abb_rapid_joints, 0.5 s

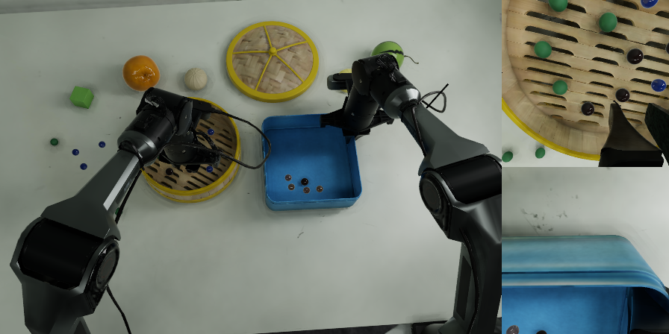R joints 13 131 -101 1 70 14, 423 -196 26, -8 0 -100, -2 -100 1, 3. L joints -22 114 -87 1 67 -1, 364 148 75, -1 1 -100, -37 -93 -1, 27. Camera 56 34 855, 35 -1 -94, -7 -100 -1
T_ROB_R: MoveAbsJ [12.8,131.1,-101.4,1.0,69.7,13.9], vmax, fine, tool0;
T_ROB_R: g_MoveTo 2.8;
T_ROB_L: MoveAbsJ [-22.4,113.7,-86.6,0.8,66.7,-1.2], vmax, fine, tool0;
T_ROB_L: g_MoveTo 27.3;

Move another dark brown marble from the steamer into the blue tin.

T_ROB_R: g_MoveTo 0.0;
T_ROB_L: MoveAbsJ [-21.9,114.0,-86.3,0.5,66.3,-0.4], vmax, fine, tool0;
T_ROB_L: g_MoveTo 27.6;
